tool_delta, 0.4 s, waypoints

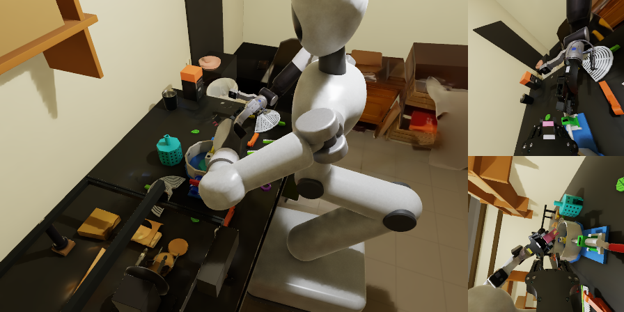R -8 834 1094, -68 1 -73, -12 98 13, 32. L -66 823 1075, -23 41 88, 65 74 -17, 25. Camera 976, 0 69 72, 100 0 0

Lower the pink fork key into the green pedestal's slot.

R432502478501524500499 L504497511468494466475
